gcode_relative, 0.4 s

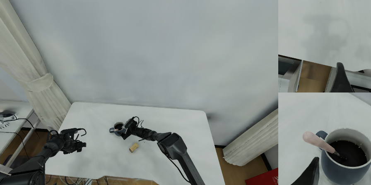R 440 126 100, 42 75 -51, 87 -49 -1, 99. L 228 360 216, 18 5 -98, 23 -97 0, 44. Camera -54 -18 1036, 67 4 -74, 6 -100 0

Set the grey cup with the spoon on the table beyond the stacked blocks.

T1 G91 G1 X14.6 Y24.5 Z-18.0 A-0.2 B-0.1 C-0.3 S99.6
T2 G91 G1 X0.0 Y0.0 Z0.0 A0.0 B0.0 C0.0 S44.8
